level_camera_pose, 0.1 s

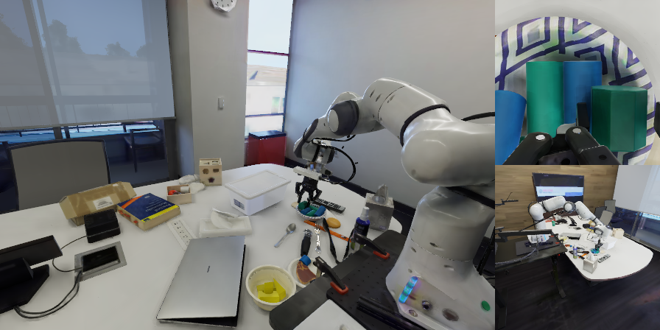R 305 601 1086, -24 94 -23, -72 -1 69, 51. Camera 657, 1 35 94, 100 -3 0
R576650521476594477428499569051

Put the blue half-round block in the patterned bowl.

R577650521478595476428501569050
